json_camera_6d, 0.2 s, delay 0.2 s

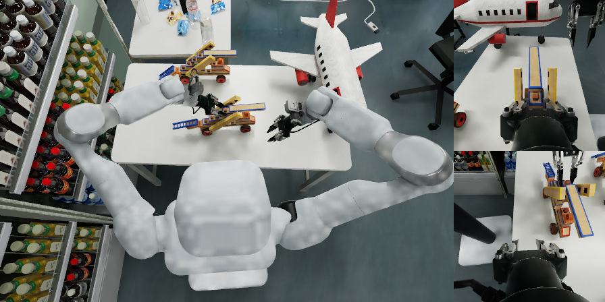R 176 -62 1086, -46 34 82, 2 -92 39, 41. L -7 -177 1158, 67 18 72, 8 95 -31, 31. Camera 1216, -1 -32 -95
{"right": {"position": [0.176, -0.062, 1.086], "rotation": [-0.890, -0.198, -0.411, 0.025, -0.921, 0.389], "gripper": 0.041}, "left": {"position": [-0.007, -0.177, 1.158], "rotation": [0.735, -0.269, -0.623, 0.079, 0.946, -0.315], "gripper": 0.031}}

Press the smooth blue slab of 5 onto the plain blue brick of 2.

{"right": {"position": [0.176, -0.062, 1.086], "rotation": [-0.890, -0.198, -0.411, 0.025, -0.921, 0.389], "gripper": 0.042}, "left": {"position": [-0.009, -0.178, 1.156], "rotation": [0.740, -0.271, -0.615, 0.080, 0.944, -0.320], "gripper": 0.000}}
